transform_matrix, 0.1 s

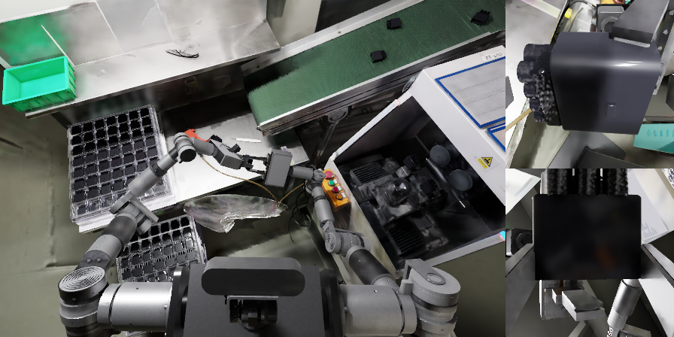R 532 24 249, 7 97 21, -61 21 -77, 50. L 545 50 252, 9 -71 -69, -74 -51 43, 80. Camera 10 -6 1275, 44 2 -90, 1 -100 -2
right matrix: 0.791 -0.608 0.071 0.532 0.075 0.212 0.974 0.024 -0.607 -0.765 0.213 0.249; gripper: 0.050
left matrix: 0.661 -0.744 0.095 0.545 -0.476 -0.513 -0.714 0.050 0.580 0.427 -0.694 0.252; gripper: 0.080

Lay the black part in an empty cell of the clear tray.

right matrix: 0.791 -0.608 0.073 0.533 0.068 0.207 0.976 0.024 -0.608 -0.767 0.205 0.248; gripper: 0.008
left matrix: 0.657 -0.747 0.100 0.545 -0.475 -0.514 -0.714 0.051 0.585 0.421 -0.693 0.251; gripper: 0.038
